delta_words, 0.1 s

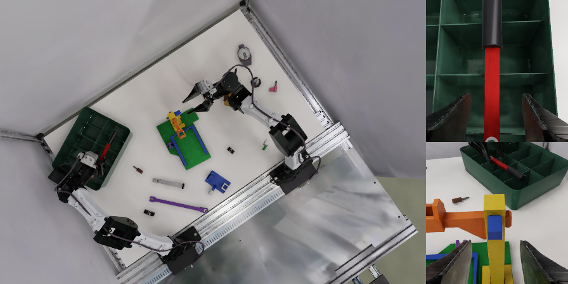R -96 1185 228, -90 -1 -43, -43 1 90, 45. L -470 1318 44, 40 48 78, 88 2 -47, 44. Camera 1425, 0 100 8, 100 0 0

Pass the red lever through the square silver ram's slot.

R tipaway 0 close 1 L right 3 down 14 away 9 tipnear 1 close 1
